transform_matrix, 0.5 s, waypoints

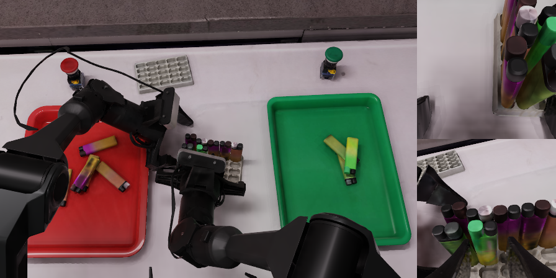R 344 -9 64, 87 -10 -49, -18 -97 -13, 30. L 397 27 21, -12 -71 -70, -99 13 4, 99. Camera -2 0 871, 43 -2 -90, -6 -100 0
right matrix: 0.465 -0.185 0.866 0.344 -0.205 -0.974 -0.097 -0.009 0.861 -0.132 -0.491 0.064; gripper: 0.030
left matrix: -0.063 -0.991 -0.119 0.397 -0.695 0.129 -0.707 0.027 0.716 0.038 -0.697 0.021; gripper: 0.099

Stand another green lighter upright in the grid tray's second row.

right matrix: 0.461 -0.182 0.869 0.304 -0.197 -0.975 -0.100 -0.007 0.865 -0.126 -0.485 0.094; gripper: 0.029
left matrix: -0.073 -0.989 -0.130 0.396 -0.706 0.144 -0.693 0.029 0.704 0.041 -0.709 0.018; gripper: 0.100
